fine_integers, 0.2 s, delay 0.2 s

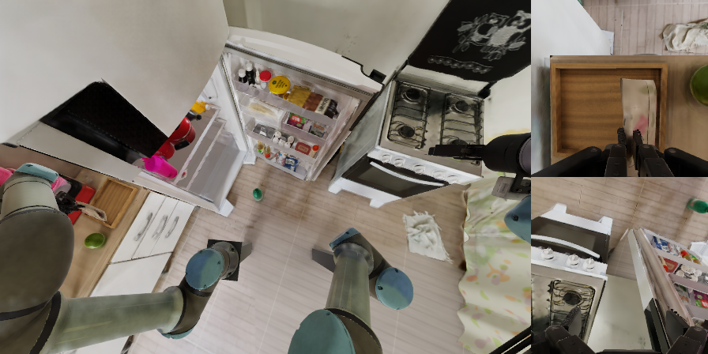R 376 -373 410, 46 0 -89, 3 100 2, 87. L 164 932 138, 14 -4 -99, -95 26 -15, 9. Camera 126 82 850, 31 7 -95, 9 -100 -4
37596,-37299,41013,437,26647,109,8706,16429,93184,13831,-18499,24205,-1758,906

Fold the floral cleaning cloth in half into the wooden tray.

37597,-37299,41015,437,26647,109,8705,19621,92119,9240,-17978,23539,-3173,1
